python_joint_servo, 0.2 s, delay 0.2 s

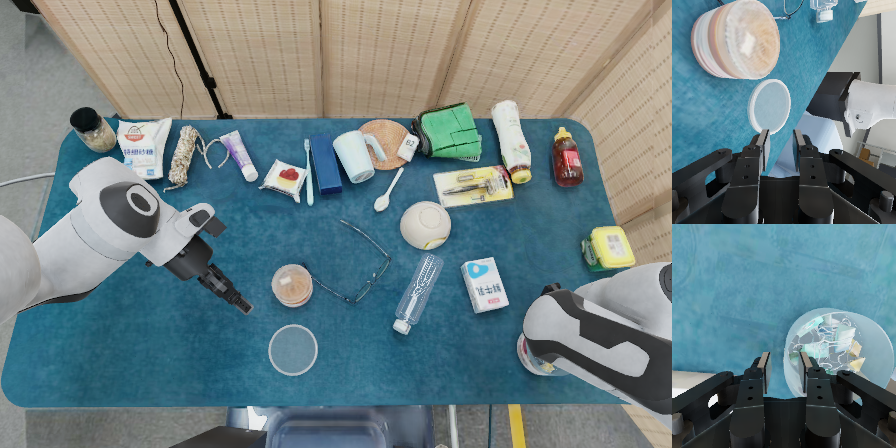R joints -27 5 4 -155 -1 160 2, 373 -407 69, 0 0 -100, -93 -36 0, 26. L joints 18 11 -7 -139 -33 107 23, 345 190 130, -43 -64 -64, -36 -53 77, 22. Camera 236 2 844, 37 3 -93, 10 -100 0
right.servo_j([-0.478, 0.084, 0.076, -2.713, -0.014, 2.797, 0.032])
right.gripper.move(0.026)
left.servo_j([0.319, 0.186, -0.122, -2.428, -0.584, 1.862, 0.395])
left.gripper.move(0.022)

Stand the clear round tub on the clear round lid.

right.servo_j([-0.476, 0.084, 0.074, -2.713, -0.016, 2.798, 0.034])
right.gripper.move(0.024)
left.servo_j([0.321, 0.176, -0.122, -2.429, -0.579, 1.857, 0.385])
